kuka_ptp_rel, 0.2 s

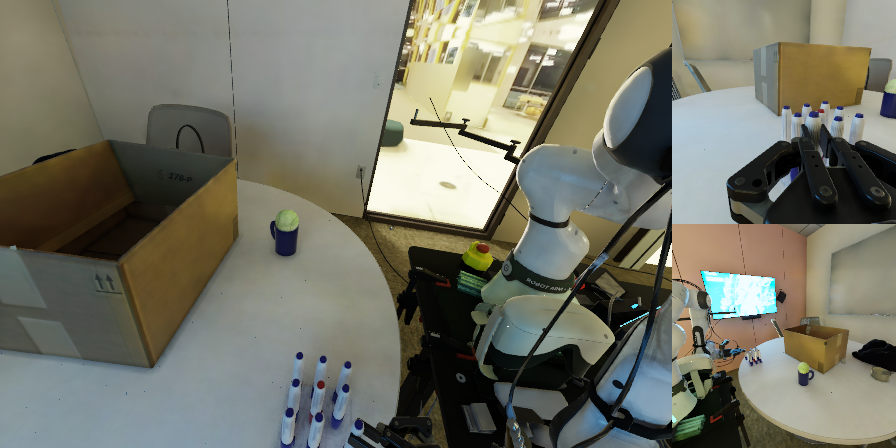R joints 62 48 13 -121 -91 81 -12, 373 362 121, 94 -35 1, -35 -94 -1, 17. Camera 445 532 553, 4 -85 -53, -98 -13 14

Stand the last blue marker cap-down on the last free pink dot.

PTP_REL {A1 0.11, A2 0.01, A3 -0.13, A4 0.06, A5 0.05, A6 0.11, A7 -0.01}
GRIP(0.0)
